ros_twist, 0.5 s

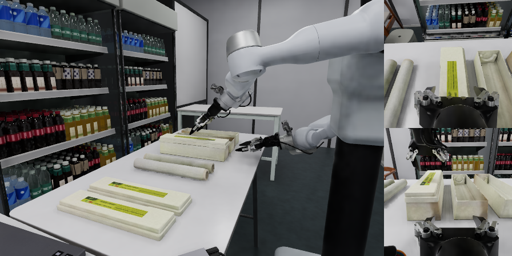R 412 -148 34, 95 -4 -30, -4 -100 0, 85. L 609 -79 109, 66 0 -75, -5 -100 -4, 86. Camera 250 886 353, 35 -91 -21, -93 -36 -1

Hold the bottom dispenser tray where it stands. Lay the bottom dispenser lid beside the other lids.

right_twist: {linear: {x: 0.033, y: 0.135, z: -0.003}, angular: {x: 0.01, y: 0.07, z: 0.00}}
right_gripper: {position: 0.087}
left_twist: {linear: {x: 0.000, y: 0.000, z: 0.000}, angular: {x: 0.00, y: 0.00, z: 0.00}}
left_gripper: {position: 0.087}
